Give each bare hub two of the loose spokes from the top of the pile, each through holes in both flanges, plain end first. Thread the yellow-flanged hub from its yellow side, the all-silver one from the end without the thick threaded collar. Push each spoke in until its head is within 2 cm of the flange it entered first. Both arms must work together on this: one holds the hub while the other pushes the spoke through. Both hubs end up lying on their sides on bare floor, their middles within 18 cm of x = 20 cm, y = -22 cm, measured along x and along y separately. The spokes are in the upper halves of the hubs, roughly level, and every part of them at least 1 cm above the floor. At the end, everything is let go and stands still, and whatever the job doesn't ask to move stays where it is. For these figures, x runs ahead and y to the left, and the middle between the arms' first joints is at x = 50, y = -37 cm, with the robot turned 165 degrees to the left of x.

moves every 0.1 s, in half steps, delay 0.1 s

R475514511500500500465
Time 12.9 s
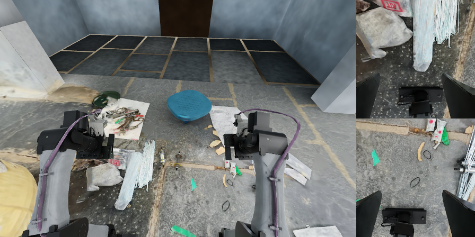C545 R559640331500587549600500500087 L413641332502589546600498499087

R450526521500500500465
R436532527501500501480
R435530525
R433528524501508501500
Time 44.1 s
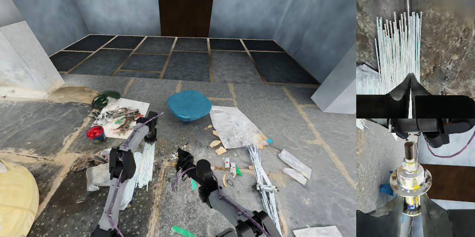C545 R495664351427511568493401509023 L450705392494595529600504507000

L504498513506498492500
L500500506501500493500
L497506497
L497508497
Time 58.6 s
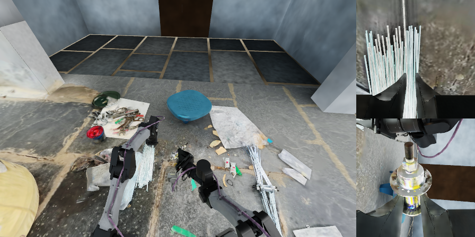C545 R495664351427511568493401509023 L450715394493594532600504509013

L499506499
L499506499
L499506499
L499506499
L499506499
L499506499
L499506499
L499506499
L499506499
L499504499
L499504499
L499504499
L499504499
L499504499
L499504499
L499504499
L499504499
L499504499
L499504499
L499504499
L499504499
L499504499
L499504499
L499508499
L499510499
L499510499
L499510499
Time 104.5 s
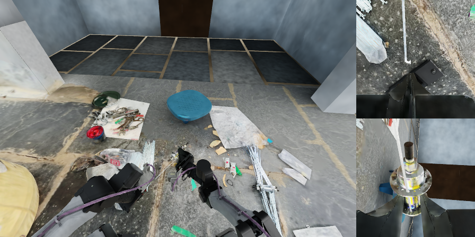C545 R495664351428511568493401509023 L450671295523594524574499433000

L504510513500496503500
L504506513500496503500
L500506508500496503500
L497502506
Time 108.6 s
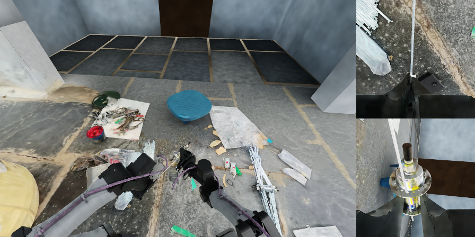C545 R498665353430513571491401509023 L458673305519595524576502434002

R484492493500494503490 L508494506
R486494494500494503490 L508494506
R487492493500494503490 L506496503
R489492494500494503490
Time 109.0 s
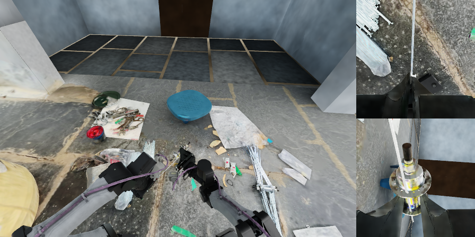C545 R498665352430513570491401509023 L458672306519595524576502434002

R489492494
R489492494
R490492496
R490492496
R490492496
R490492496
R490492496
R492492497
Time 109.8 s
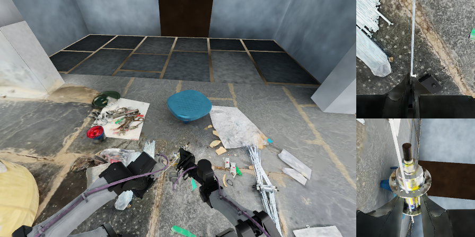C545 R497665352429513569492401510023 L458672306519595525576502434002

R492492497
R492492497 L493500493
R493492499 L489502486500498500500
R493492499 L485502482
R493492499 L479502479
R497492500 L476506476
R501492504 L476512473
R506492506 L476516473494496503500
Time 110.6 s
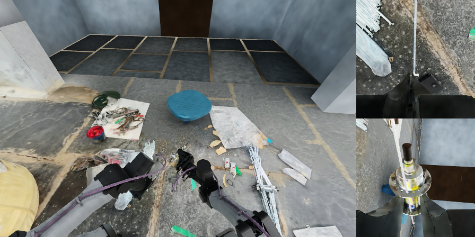C545 R495665351426513566493401511023 L458670305521594527576502435002

R510492510504506499490 L477520472493496504500
R516492513504510499490 L480520472492496503500
R518492516506512497490 L482520473492498503500
R521492518506514497490 L483518474492498503500
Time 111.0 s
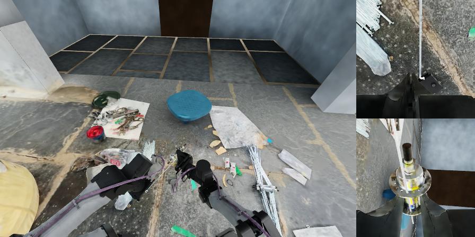C545 R493665349424512564494401512023 L457670304522594528576501435002

R524492518506514497490 L482520476492498503500
R524492518506514497490 L483520477490498504500
R524492518506514497490 L485520476490498504500
R524492518507514496490 L485518476493498504500
R524492518507516496490 L485518476493498504500
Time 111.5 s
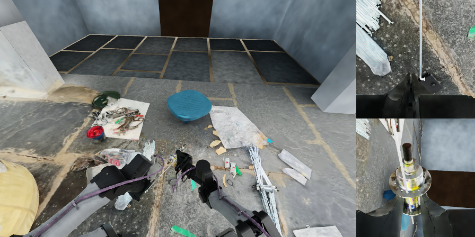C545 R493665349423512563494401512023 L457670304522594527576501435002

R524492518507514496490 L483518477493498504500
R524492518507514496490 L483518477493498504500
R523492517507514496490 L483518477493498504500
R524492518507514496490 L483520477491498506500
R524492518507514496490 L482520479491498506500
R523492517507514496490 L483518477493498504500
R524490518507514496490 L483518477493498504500
R524492518507514496490 L482520479491498506500
R523490517507514496490 L482520479491498506500
R524492518507514496490 L483518477493498504500
R524492518507514496490 L483518477493498504500
R523492517507514496490 L483518477491498506500
R523492517507514496490 L483518477491498506500
R524492518507514496490 L483518477493498504500
R523492517507514496490 L483518480493498504500
R523492517507514496490 L483518480493498504500
R523492517507514496490 L485518479493498504500
R523492517507514496490 L485518479493498504500
R523492517507514496490 L475518469492492503500
R520492517506512497490 L469518460490486501500
R517492514506510497490 L465518456490484501500
R517492514506510497490 L478516460487486499500
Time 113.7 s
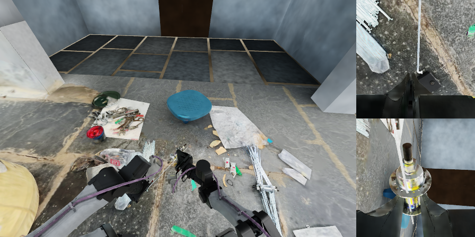C545 R494665350424512564494401512023 L455670302522594527578500437002

R517492514506510497490 L489518463486490497500
R517492514506510497490 L497520466484494496500
R517492514506510497490 L500520463483496494500
R517492514506510497490 L500518463482496493500
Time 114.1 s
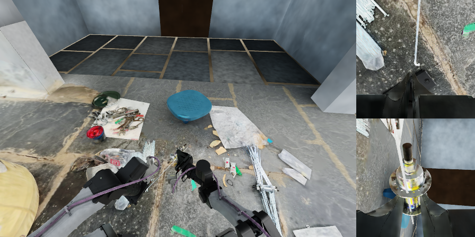C545 R494665350425512565494401512023 L456669300524593526580496440002

R514492511506508497490 L500518466483498494500
R508492509506506497490 L496518470486498497500
R506492506 L492518472489498500500
R504494504 L489518475490498501500
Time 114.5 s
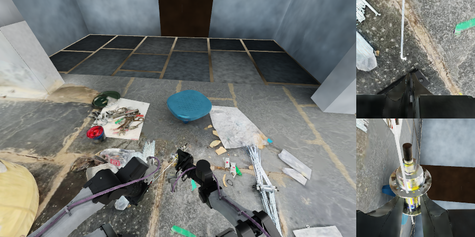C545 R495665351427513567493401511023 L457669299528593523580491440002

R503492503 L487518476492498503500
R503494503 L486518477492498503500
R503494503 L486518477492498503500
R501494501 L486518477492498503500
R501494501 L486518477492498503500
R501494501 L486518477492498503500
R501494501 L486518477492498503500
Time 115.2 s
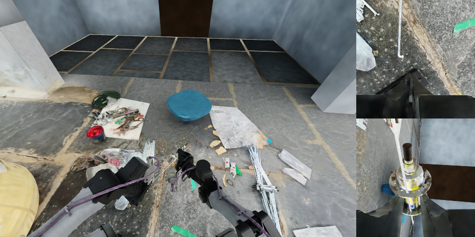C545 R495665351427512568492401510023 L457670298528593522580490440002

R501494501 L489514483493498501500
R501494501 L493510490
R501494501 L497506494
R501494501 L497504494
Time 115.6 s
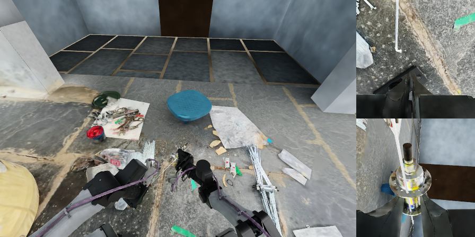C545 R495665351427512568492401510023 L456671296528594520580489441002

R501494501 L497504497
R501494501 L497504497
R501496501 L497504497
R501494501 L497504497
R501496501 L497504497
R501496501 L497504497
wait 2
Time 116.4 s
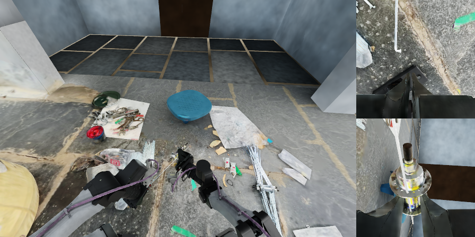C545 R495665351427512568492401510023 L456672296528594519580489441002

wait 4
L501502513503502506500
L503504523506506509500
L503506531508506511500
L504504535510508510500
L504500538513508510500
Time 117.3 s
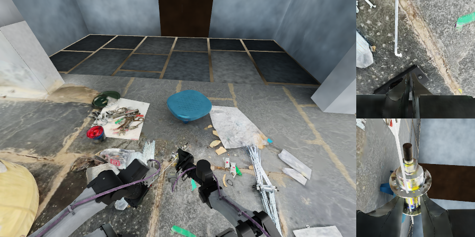C545 R495664351428512568492401509023 L456673297525595518580490440002

L504498535513508510500
L504496535513508510500
L504492538514506509500
L506490537514506506500
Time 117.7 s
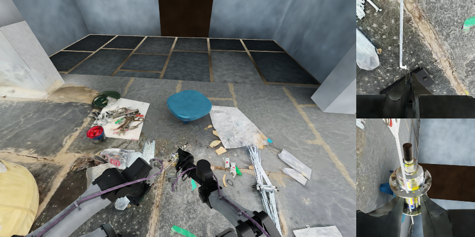C545 R495664351428512568493401509023 L456675299522596519579495438002

L507488533513504504500
L507486527510504501500
L507484524510504501500
L508484523511504500500
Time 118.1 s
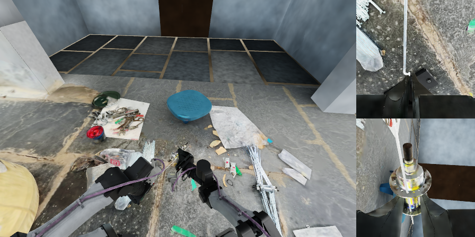C545 R495664351428512568493401509023 L456675301520596520578497437002

L508484523510504499500
L508484523510502499500
L508484523510502499500
L510484521510502499500
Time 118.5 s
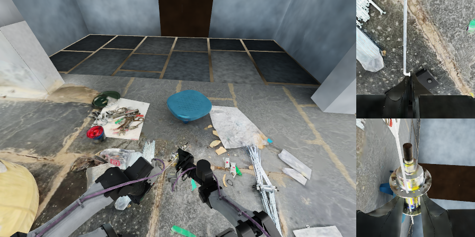C545 R495664351428512568493401509023 L456675301520596520577497437002

L508484520508502500500
L508484520508502500500
L507484521508502500500
L507484521508502500500
L508484520508502500500
L508484520508502500500
L508484520508502500500
L507484521508502500500
L507484521508502500500
L507484521508502500500
L508484520508502500500
L508484520508502500500
L506486517508502500500
L506486517508502500500
L506486517507502499500
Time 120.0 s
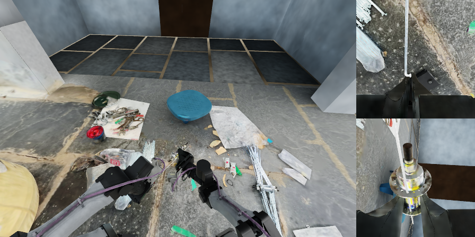C545 R495664351428512568493401509023 L456675301520596521577498437002

L507486516507502499500
L507488516507502499500
L507488516507502499500
L507488516507502499500
L504486516508502500500
L501482516510502501500
L513482530510502501500
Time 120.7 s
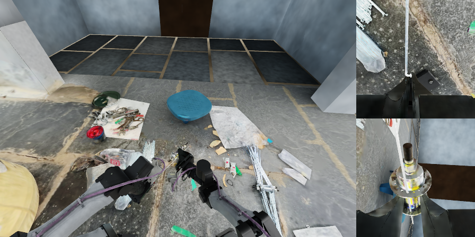C545 R495664351428512568493401509023 L456675302520596522577499436002

L524484541510502501500
L524488538507502501500
L523490537507500501500
R494500497 L523488537507500499500
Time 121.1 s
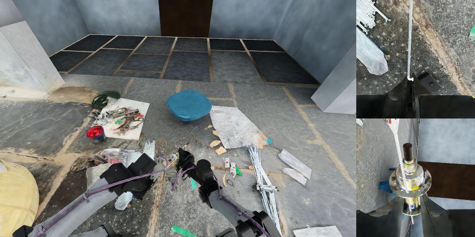C545 R496664352429512569492401509023 L458674305518596522577500436002

R492500494 L524486538507500499500
R492502494497494503490 L524488535507502499500
R487502493497492503490 L524488533508502500500
R486502491497492503490 L523488531510502499500
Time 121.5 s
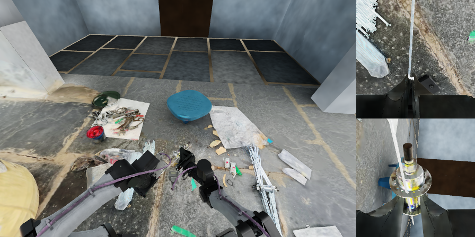C545 R498664353431512571491401508023 L460674307518596522577500436002

R483502489497490503490 L523488534510500499500
R480502489497490503490 L523486537508500497500
R479502487496488504490 L520488531508500497500
R479502487496488504490 L515488524508502497500
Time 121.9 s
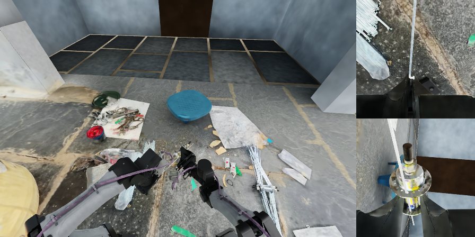C545 R499664353432512572491401508023 L462674309517596522577501436002

R477502486496488504490 L513488521508502497500
R477502486496488504490 L513488521508502497500
R477502486496488504490 L513488521508502497500
R477502486496488504490 L513488521507502499500
R477502486496488504490 L511488520507500499500
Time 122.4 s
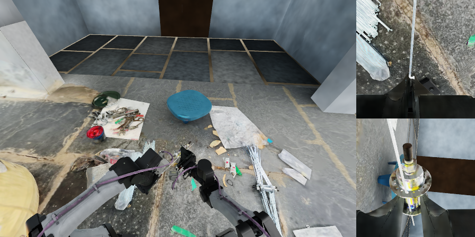C545 R499664353432512572491401508023 L462674310518596523577501436002

R479502487496488504490 L508492517506500500500
R480502489496490504490 L506494514
R482502490497490503490 L506494514
R482502490497490503490 L506494514
R482502490497490503490 L506494514
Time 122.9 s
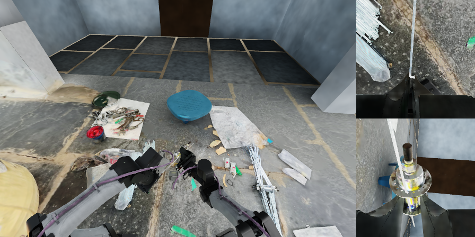C545 R498664353431512572491401508023 L463673311518596523577501436002

R482502490497490503490 L506496511
R482502490497490503490 L504496510
R484502490497492503490 L503498508
R486502491497492503490 L503498508
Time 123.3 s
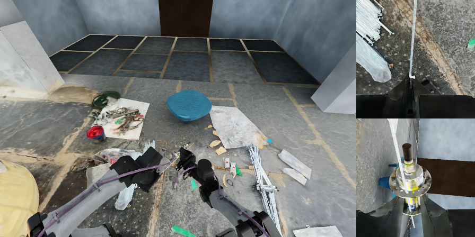C545 R498664353431512571492401508023 L463673312518595524577502436002

R487502493497494503490 L504498507
R487502493499494501490 L504498507
R487500493499494501490 L503498503503502497500
R487502493499494501490 L500498500503504497500
R487502493499494501490 L513496510504504496500
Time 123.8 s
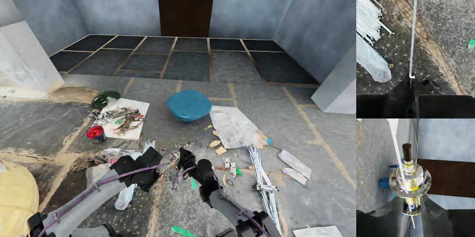C545 R498664353430512571492401509023 L463673312518595524577502436002

R489502494 L523494520504504493500
R489502494 L542488540509502489500
R489502494 L563484558511502486500
R494500497 L562486554507502487500
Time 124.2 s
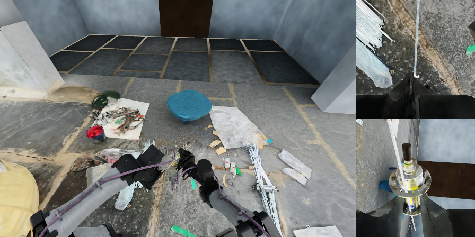C545 R496664351428512568493401509023 L467671316522593528576502435002

R510502507501506499490 L558488550506502489500
R520502514503512497490 L556486548504502487500
R527502518504516496490 L552486544504502487500
R530502521504518496490 L537490526501502490500
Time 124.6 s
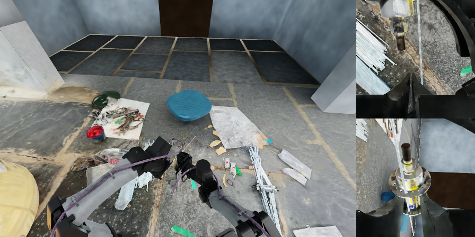C545 R492664349422511562494401511023 L477669327527590534576502435002

R531502523503520494490 L532492518500502492500
R531502523503520494490 L531492517500502492500
R531502523504520493490 L532492518501502490500
R531504523504520493490 L527496513499502493500
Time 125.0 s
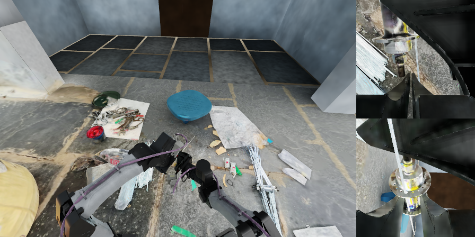C545 R492664349422511562495401511023 L482668332530588537576501435002

R531504523504520493490 L523496509499502493500
R528502520504518493490 L525496509499502493500
R525504517503514494490 L524496510500502492500
R523502514504512496490 L527494513500502492500
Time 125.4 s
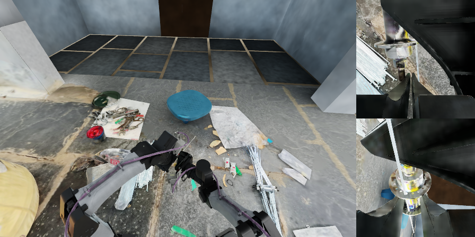C545 R493664350425511565495401511023 L484668334531587537576501435002

R520502511504510496490 L528492514500502492500
R516502510504508496490 L527492513501502490500
R510502507504506496490 L523492509500502492500
R507502504504504496490 L520494506500502492500
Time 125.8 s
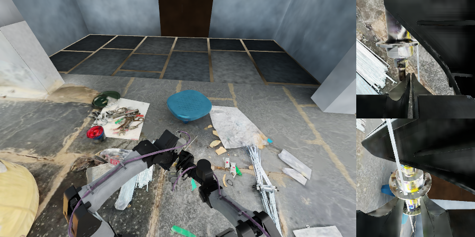C545 R495664351427511567495401511022 L486668336531587538576501435002

R507504504503504494490 L520494506500502492500
R506502503504502496490 L518494504500502492500
R506502503504502496490 L518494504500502492500
R506502503504504496490 L518494504500502492500
R506502503504504496490 L520494503500502492500
R506502503504502496490 L520494503500502492500
R506504503503502494490 L497494492500502497500
R506502503504502496490 L477492480500502503500
R506502503504502496490 L453494462496502513500
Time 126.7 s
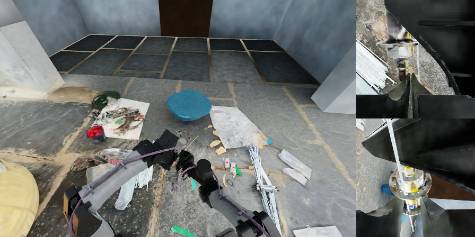C545 R495664351427511568495401511022 L486668336531587538576501435002

R507502504504504496490 L432498446491502520500
R516504510503510494490 L438498452494500517500
R525504517504516493490 L438502446493500516500
R530504521504518493490 L434508433487500516500
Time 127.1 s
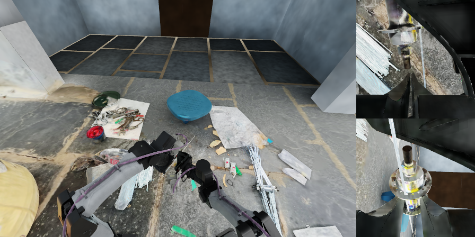C545 R492664349423511562495401511022 L479667331525590535576504435002

R530502521506518494490 L434512430484500516500
R531502523506518494490 L446506435486500508500
R532504521504520493490 L458506440489500503500
R532504521504520493490 L465506442489500500500
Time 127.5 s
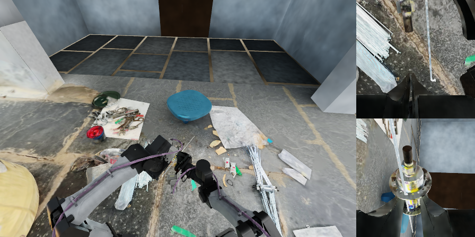C545 R492664349422511562495401511022 L471667323519594529576505435002

R534504523504520493490 L475506455490500499500
R534504523504520493490 L492508463487500496500
R534504523504520493490 L506512469484500493500
R534504523504520493490 L507512470484500493500
